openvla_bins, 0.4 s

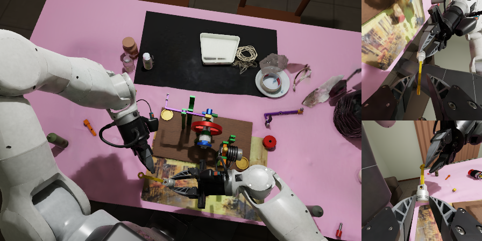R -17 199 767, -96 8 25, 8 -83 55, 27. L -96 145 736, 38 91 20, 41 3 -91, 25. Camera 960, 0 -33 -95

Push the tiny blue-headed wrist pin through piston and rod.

128 128 128 128 128 128 0 126 124 127 128 128 128 83
